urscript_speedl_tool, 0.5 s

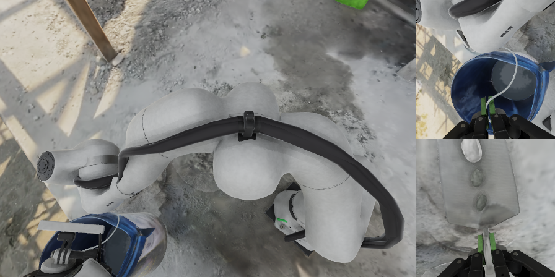R -299 812 164, 23 96 16, -56 0 83, 11. L -253 476 -78, -34 90 28, 94 35 1, 5. Camera 876, 0 94 35, 100 0 0

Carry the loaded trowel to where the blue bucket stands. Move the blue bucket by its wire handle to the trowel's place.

speedl(in_tool([0.002, 0.000, 0.009, 0.00, 0.00, 0.00]), a=5) # right
rq_move(255) # right
speedl(in_tool([0.001, 0.000, 0.000, 0.00, 0.00, 0.00]), a=5) # left
rq_move(255) # left
